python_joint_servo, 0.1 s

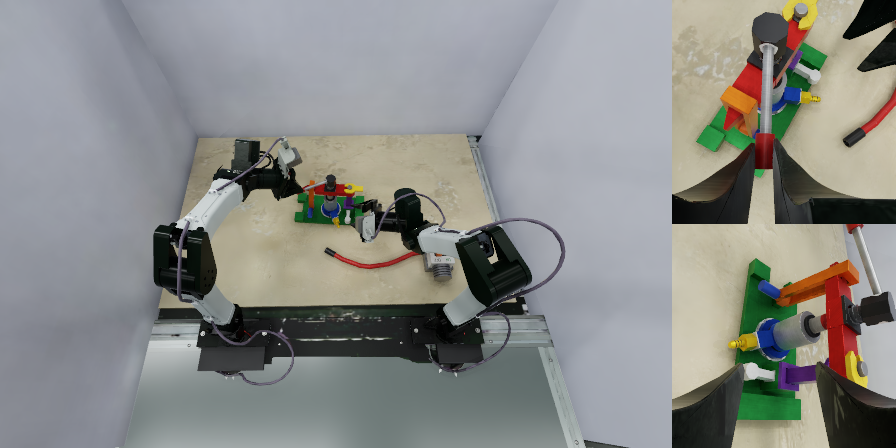R joints 25 91 36 30 -46 -65, 326 -45 123, 27 92 -28, 72 1 69, 55. L joints -11 95 73 -23 47 34, 388 117 186, 33 -81 -49, -92 -40 5, 14. Camera -163 8 966, 48 0 -88, -1 -100 -1
right.servo_j([0.438, 1.593, 0.635, 0.524, -0.811, -1.142])
right.gripper.move(0.055)
left.servo_j([-0.187, 1.663, 1.277, -0.407, 0.826, 0.588])
left.gripper.move(0.014)

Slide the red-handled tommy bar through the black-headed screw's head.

left.servo_j([-0.260, 1.735, 1.360, -0.396, 0.772, 0.618])
left.gripper.move(0.000)
